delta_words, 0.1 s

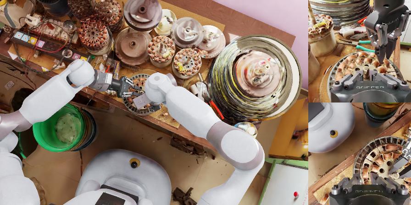R -11 1274 148, -13 99 -7, -48 0 88, 23. L -41 1271 202, 76 64 -12, -16 0 -99, 15. Camera 1351, 1 99 12, 100 -1 0

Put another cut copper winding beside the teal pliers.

R down 1 cw 1 open 1 L right 0 close 15
